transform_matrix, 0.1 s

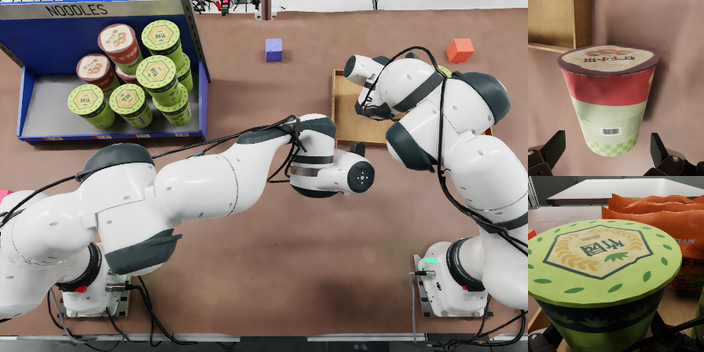R 586 -551 32, 2 -89 -46, -100 -2 0, 90. L 324 -129 83, 50 15 -85, -87 4 -50, 90. Camera -91 13 1034, 35 1 -94, 0 -100 -1
right matrix: 0.013 -1.000 0.018 0.586 -0.455 -0.022 -0.890 -0.551 0.890 0.003 -0.455 0.032; gripper: 0.090
left matrix: 0.042 -0.867 0.497 0.324 -0.987 0.040 0.154 -0.129 -0.154 -0.497 -0.854 0.083; gripper: 0.090

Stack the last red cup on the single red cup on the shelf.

left matrix: 0.042 -0.867 0.497 0.338 -0.989 0.033 0.141 -0.124 -0.139 -0.498 -0.856 0.058
